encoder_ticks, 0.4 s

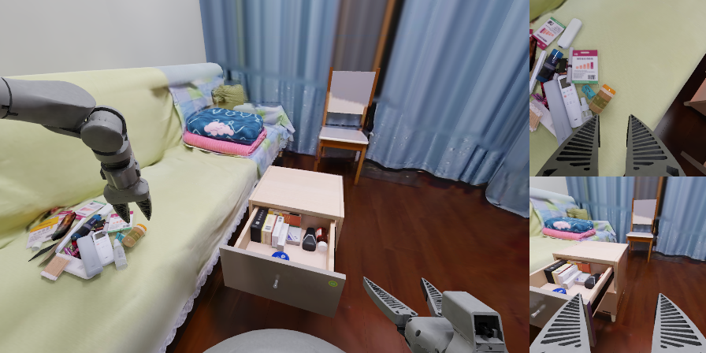R joints -128 4 9 -163 5 -16 5, 333 -273 429, 93 -3 -37, -3 -100 1, 119. L joints -84 55 153 -91 -160 36 49, 559 429 432, 25 20 -95, 36 -93 -10, 47. Base. Camera 34 26 886, 86 0 -50, 0 -100 0
595,2094,2148,199,2110,1862,2103,119,1096,2672,3783,1017,224,2455,2608,47,0,0,2048

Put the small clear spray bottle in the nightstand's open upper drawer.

595,2094,2148,199,2110,1862,2103,120,1010,2847,3890,957,221,2400,2650,47,0,0,2048
